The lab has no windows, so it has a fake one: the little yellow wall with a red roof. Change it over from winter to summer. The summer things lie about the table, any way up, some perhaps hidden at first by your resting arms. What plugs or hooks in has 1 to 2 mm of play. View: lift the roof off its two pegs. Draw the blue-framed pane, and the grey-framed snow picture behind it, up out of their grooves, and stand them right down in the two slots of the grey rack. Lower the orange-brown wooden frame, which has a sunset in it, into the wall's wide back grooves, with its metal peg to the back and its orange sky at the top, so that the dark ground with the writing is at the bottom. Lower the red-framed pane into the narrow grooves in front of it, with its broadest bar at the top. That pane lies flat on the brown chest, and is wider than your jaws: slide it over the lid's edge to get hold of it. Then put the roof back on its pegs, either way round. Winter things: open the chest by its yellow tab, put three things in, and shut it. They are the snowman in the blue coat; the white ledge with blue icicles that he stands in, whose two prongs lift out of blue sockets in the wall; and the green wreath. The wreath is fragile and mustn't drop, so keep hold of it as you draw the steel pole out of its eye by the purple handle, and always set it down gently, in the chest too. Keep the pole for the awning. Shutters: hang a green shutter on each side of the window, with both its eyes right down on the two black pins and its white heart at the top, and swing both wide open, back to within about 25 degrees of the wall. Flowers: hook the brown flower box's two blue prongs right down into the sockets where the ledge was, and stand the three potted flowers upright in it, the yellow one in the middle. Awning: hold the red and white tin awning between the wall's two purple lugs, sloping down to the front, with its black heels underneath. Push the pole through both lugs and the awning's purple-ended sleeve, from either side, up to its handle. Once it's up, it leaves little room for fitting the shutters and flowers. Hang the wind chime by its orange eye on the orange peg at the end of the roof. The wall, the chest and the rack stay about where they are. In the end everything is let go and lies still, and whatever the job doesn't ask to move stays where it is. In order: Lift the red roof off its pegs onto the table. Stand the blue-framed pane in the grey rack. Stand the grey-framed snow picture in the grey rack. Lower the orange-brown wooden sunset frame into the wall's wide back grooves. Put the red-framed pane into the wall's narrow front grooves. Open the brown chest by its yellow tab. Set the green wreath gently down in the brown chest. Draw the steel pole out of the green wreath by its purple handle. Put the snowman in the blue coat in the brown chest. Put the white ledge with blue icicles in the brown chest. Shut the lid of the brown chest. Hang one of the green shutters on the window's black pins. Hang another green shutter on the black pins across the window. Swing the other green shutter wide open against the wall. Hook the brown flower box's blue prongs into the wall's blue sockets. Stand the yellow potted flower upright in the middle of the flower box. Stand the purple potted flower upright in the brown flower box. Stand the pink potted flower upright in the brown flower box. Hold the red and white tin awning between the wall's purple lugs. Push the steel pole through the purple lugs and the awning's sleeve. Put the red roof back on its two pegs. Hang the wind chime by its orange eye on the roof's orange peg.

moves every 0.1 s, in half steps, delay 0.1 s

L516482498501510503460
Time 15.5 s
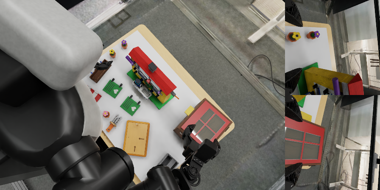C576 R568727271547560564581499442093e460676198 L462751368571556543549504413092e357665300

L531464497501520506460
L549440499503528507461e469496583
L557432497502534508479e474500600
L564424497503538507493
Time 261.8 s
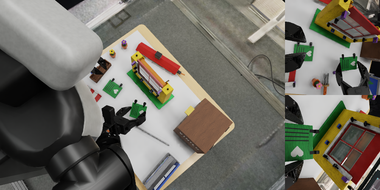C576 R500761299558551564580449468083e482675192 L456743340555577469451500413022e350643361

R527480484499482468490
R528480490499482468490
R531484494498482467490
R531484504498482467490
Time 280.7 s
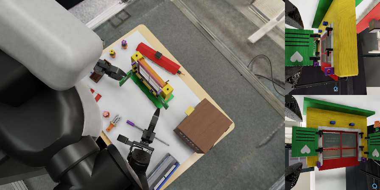C576 R522753300536501593502400500092e501676200 L485749334593505462504400497083e376678342

L507488507492502490490
L506498502
L504496501
L503496499
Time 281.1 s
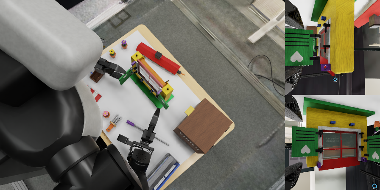C576 R522753300536501593502400500092e501676200 L485748335592500462500400500083e380679344

L503496499
hold
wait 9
L504502505
L509504508
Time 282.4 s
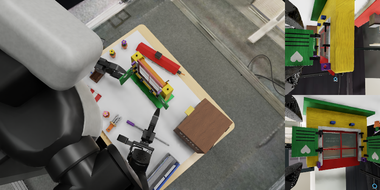C576 R522753300536501593502400500092e501676200 L486748335592500462500400500083e380679344

L507502507
L508500506500498500490
L510502507
L508502506
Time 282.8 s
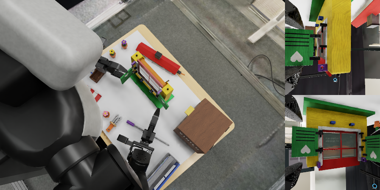C576 R522753300536501593502400500092e501676200 L488748337592500462500400500083e382680345

L509502508
L509502508499500502490
L508500506
L505500503
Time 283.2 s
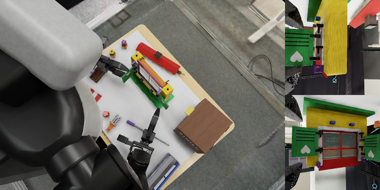C576 R522753300536501593502400500092e501676200 L489749338592501462501400500083e383680345

hold
hold
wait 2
L501502498
L501506498
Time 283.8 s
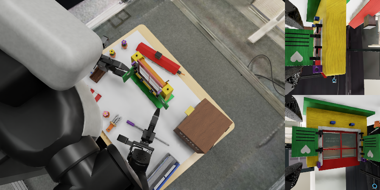C576 R522753300536501593502400500092e501676200 L489749339593501462501400500083e384680345

L501506498
L501504498
L500504500
L498504499
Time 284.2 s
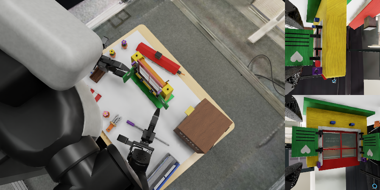C576 R522753300536501593502400500092e501676200 L489750338593501462501400500083e385680345

L500504500
L501504498
L500506500
L500506500
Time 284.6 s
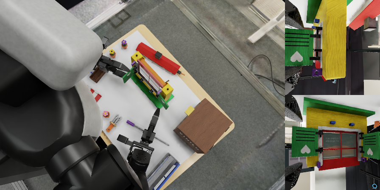C576 R522753300536501593502400500092e501676200 L489751338593501462501400500083e386681345

L500510500
L501512498
L501508498
L500506500
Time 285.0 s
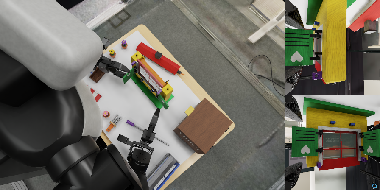C576 R522753300536501593502400500092e501676200 L489753338593501462501400500083e388681345

L500508500
L500506500
hold
hold
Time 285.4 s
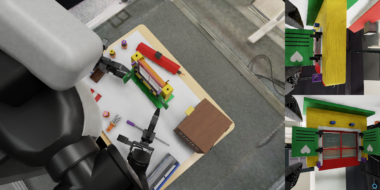C576 R522753300536501593502400500092e501676200 L489754338593501462501400500083e389682345

hold
L500500500500500500514
L501500498500500500510
L500500500500500500508
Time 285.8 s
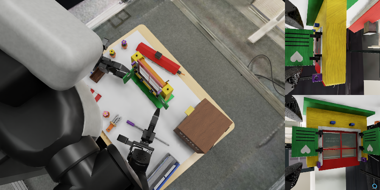C576 R522753300536501593502400500092e501676200 L489754338593501462501400500088e389682345

hold
hold
hold
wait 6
R477498516494496501460 L481500507
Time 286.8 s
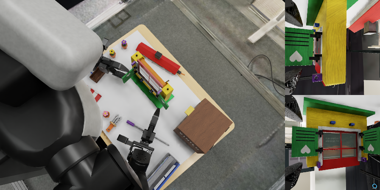C576 R522753300536501593502400500092e501676200 L489754338593501462501400500092e388681346

R454494529489492502460 L462500513
R437488537488490504460 L451502516
R435488536488488504460 L453500517
R438488535488488504460 L458496516
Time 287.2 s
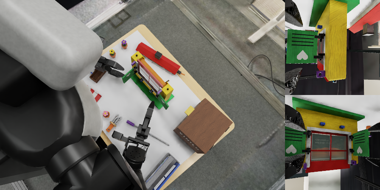C576 R511752308530511595503401510044e501675198 L481753341592501462501400500092e384680346

R443490534486490503460 L457488507
R441486538488490504470 L452480499
R442484540489488502485 L451480494
R446484541489488502500 L448476492
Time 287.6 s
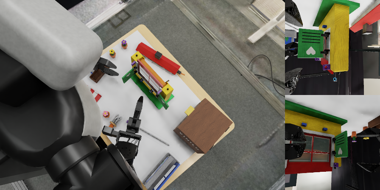C576 R498751314522522595504402521000e501674198 L473750341593500462501400500092e376676347

R453486538491490503500 L450474493
R461486534493492503500 L454480493
R467486528494494501500e492506504 L465482496
R482490519e492504502 L478490497
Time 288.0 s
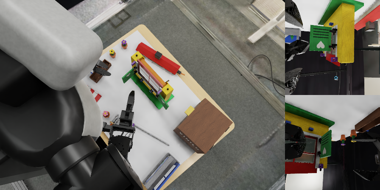C576 R489749321515529594504404529000e502675199 L464745339593500462501400500092e367672346

R484494513497498501500 L481492499
R482498512494496501500 L481490499
R481492514 L481492499
R488492514500498500500 L486492500
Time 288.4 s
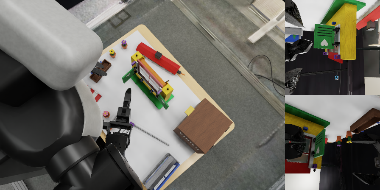C576 R485749322514532594505405532000e501675199 L460744339592501462501400500092e364669346

R488494514498498499500 L488492499
R491494513497498501500 L488494499
R490492515 L488494499
R491492513500496500500 L487492501
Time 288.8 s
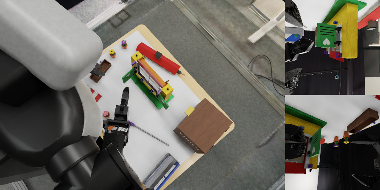C576 R483749324512534593505406534000e500676200 L458743338592501462501400500092e362668346

R496494509 L492496502
R503494507
R505498503
R503498502
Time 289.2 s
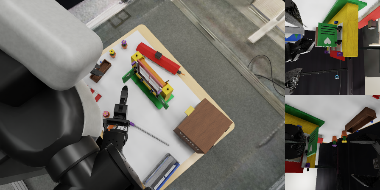C576 R482748325511534593504406534000e501676201 L457742338593501462501400500092e361667346

R503498502
R503498502
R505498503
R505498503
R503498502
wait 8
R504508522
R506514545
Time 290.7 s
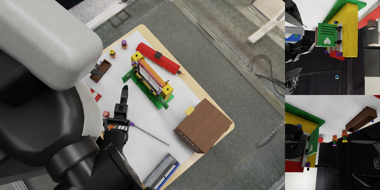C576 R482749326510534593504406534000e501677202 L457742339593501462501400500092e361667346

R505510547
R502508537
R490506529
R482502527
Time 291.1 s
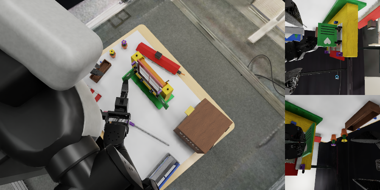C576 R482750334511534593504406534000e499680208 L457742339593501462501400500092e361667346

R479500527
R479502527
R484500531
R487502530
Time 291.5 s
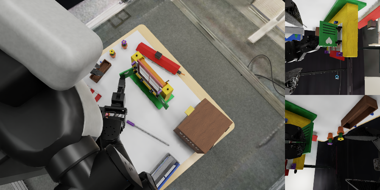C576 R478750340511534593504406534000e496682213 L457742339593501462501400500092e361667346

R491500532
R492500533
R498500535
R501500534
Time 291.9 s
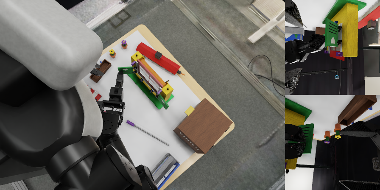C576 R476750347511534594504406534000e494683218 L457742339593501462501400500092e361667346

R507502533
R508500532
R508500520
R508500517
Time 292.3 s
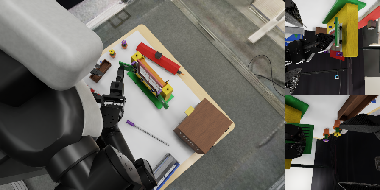C576 R477750352511534594504406533000e494684222 L457742339593501462501400500092e361667346

R508502517
R509500518
R507500512
R508502510
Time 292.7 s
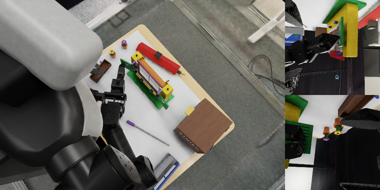C576 R478750355511534594504406533000e494685224 L457742339593501462501400500092e361667346

R508502513
R510500514
R508500513
R504500508
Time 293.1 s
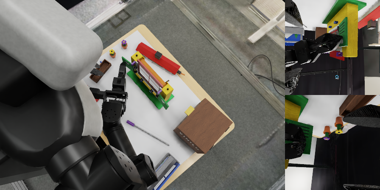C576 R479750357511534594504406533000e495685226 L457742339593501462501400500092e361667346

hold
hold
hold
R496496485 L499506502507500507460
R491492467 L495512504513498516460
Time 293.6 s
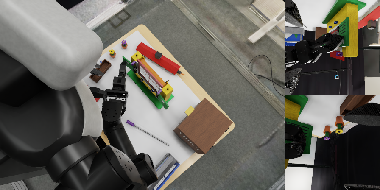C576 R480749357511533594504406533000e495684225 L457743339593504462504400498087e359666346

R482494455 L492514504519498522460
R479496452 L491516503523500527460
R486498471 L489514505523500527470
R490502486 L489514505524500526481
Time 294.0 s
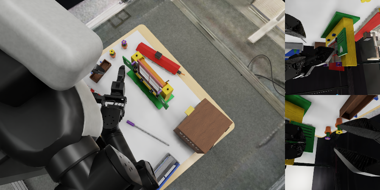C576 R478748350511533594504406533000e495684220 L455748341590528466523404483032e353659346

R494502494 L491516503523498527492
R494504494 L492514504521498526500
R494504494 L491514503521500526500
R494504494 L492514504523500527500
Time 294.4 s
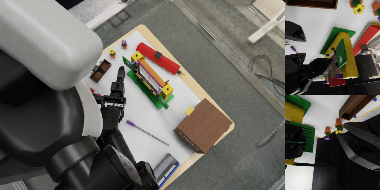C576 R478747350511533594504406533000e495684219 L453752342582552474543416468025e348653345

R494504494 L493514503524500526500
R496504495 L493514503524498526500
L493514503523498527500
L496514502521498526500
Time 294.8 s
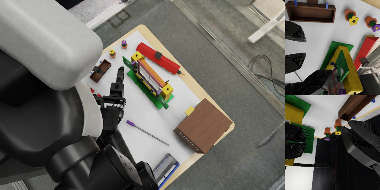C576 R477748349511534594504406533000e495684219 L450757344568572487560434454025e346651344

L496514502522498524500
L497514501521500526500
L500514500521500526500
L502514501522500524500e514534471
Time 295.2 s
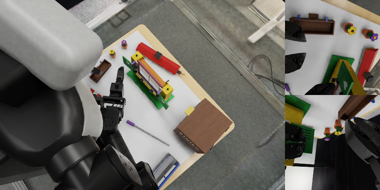C576 R477748349511534594504406533000e495684219 L447761347551586501572458445025e347654341

L499516497522498524500e519538467
L503514499521498523500
L508506496511500512500
L509504497508500510500
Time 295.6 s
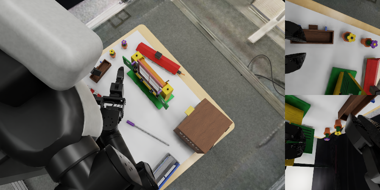C576 R477748349511534594504406533000e495684219 L446764347537592514578478442025e350660336

L499510502512498515500
L503510499514498514500
L502508497508500510500
L503508495508500510500
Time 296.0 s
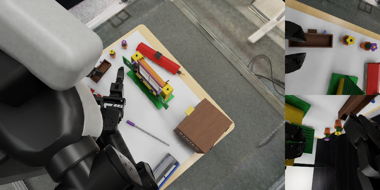C576 R477748349511534594504406533000e495684219 L445766348527594522580491441025e354664334

L498510503513500516500
L503506495508500510500
L508502496
L504500498
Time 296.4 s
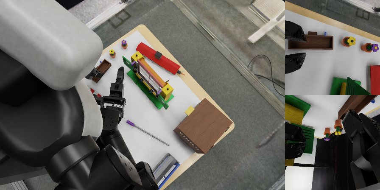C576 R477748349511534594504406533000e495684219 L444768349520594528581500441025e357668332

hold
L504500498
L504500498
hold
L503498499
L503498499
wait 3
L508520506
L513536509
L511538509
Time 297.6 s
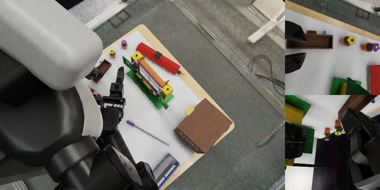C576 R477748349511534594504406533000e495684219 L445771350520594528581501441025e358669332

L509532508
L507526507
L507520504
L505516503
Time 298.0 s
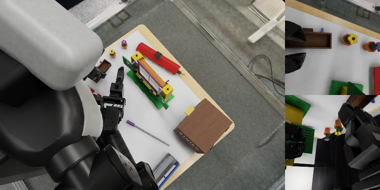C576 R477748349511534594504406533000e495684219 L447777351520594528581501441025e361672332

L503514502
L502510501
L503512502
L503514502
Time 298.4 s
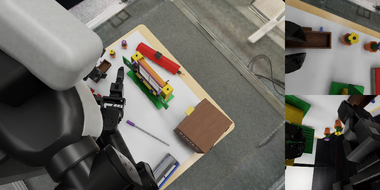C576 R477748349511534594504406533000e495684219 L447779352520594528581501441025e363673332

L503512502
L503506499498500499489
L503502499498500499489
L500500500500500500492
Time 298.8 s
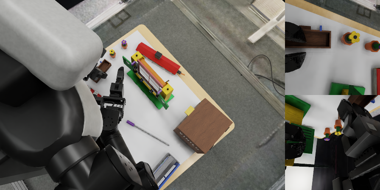C576 R477748349511534594504406533000e495684219 L448780352520594528581500441016e364673332

hold
hold
hold
hold
L499500502500500500486
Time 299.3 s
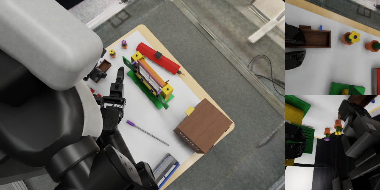C576 R477748349511534594504406533000e495684219 L448780352520594528581500441014e364673332

L499500502500500500486
L500500500500500500493
hold
hold
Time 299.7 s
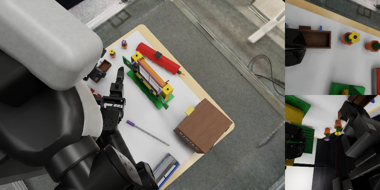C576 R477748349511534594504406533000e496683218 L448780352520594528581500441004e363673332

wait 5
R518496476 L500474500
R537494452 L500448500
R528496466 L502462501
R526492469 L503476499500504500497
R532488456 L502476494500506500497
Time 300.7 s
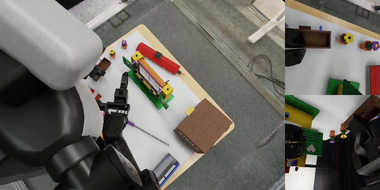C576 R482747341511534594504406533000e500680211 L448773351520594527580500440004e361671333

R546494442 L507470497501508498497
R528494466 L502480497500506500497
R527492467 L505490496500510500497
R533488455 L509494489500518500497
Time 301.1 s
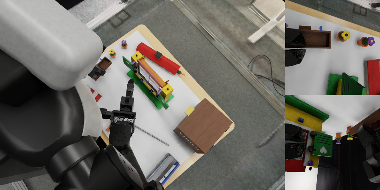C576 R489746332511534594504406533000e505676204 L449769351522594527577500436004e360670335

R545494443 L514492486500522500497
R528494466 L511492491500514500497
R527492467 L513494492500516500497
R533488455 L516494487500522500497
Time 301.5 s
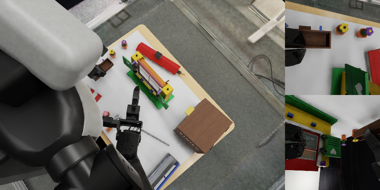C576 R496745322511534594504406533000e509670197 L451768348525594523568500427004e361669339

R546494442 L519492486501524498497
R528494466 L512494489500516500497
R527494467e505476474 L511494488500516500497
R533488457e509468468 L514494486500522500497
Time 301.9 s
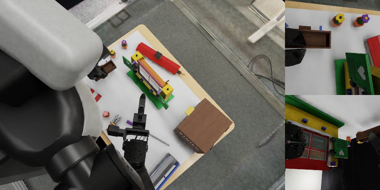C576 R503744313510533594504406533000e513664191 L454767346528594520558500418004e362669343

R548494443 L517492485500526500497
R528494466 L513494492500516500497
R528494466 L514494490501516498497
R534490456 L516494484500522500497
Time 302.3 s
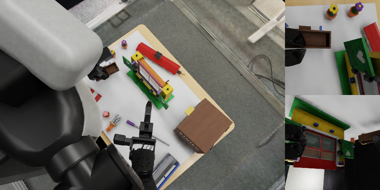C576 R510743303511534594504406533000e515657186 L457766343531594516545501411004e365669347

R545494443 L517492482500524500497
R528496466 L513494492498516499497
R529498464 L513494487498522499497
R536492454 L521492480500532500497
